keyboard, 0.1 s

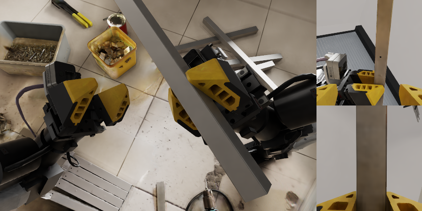R 37 201 109, -76 -64 0, -61 72 -32, 22. L -69 282 147, 69 -60 40, -52 -80 -31, 59. Camera 683, 3 92 39, 100 -3 0

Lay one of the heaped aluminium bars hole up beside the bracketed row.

R> r1 x22 L> r2 w1 x1
